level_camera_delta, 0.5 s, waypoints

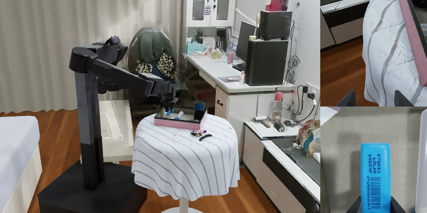R 63 738 1927, 7 98 17, 94 0 -34, 23. L 15 695 2129, 82 50 -28, -33 1 -95, 36. Camera 788, 0 34 94, 100 0 0

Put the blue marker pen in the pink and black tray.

R495532509500495501477 L500500500500500500499
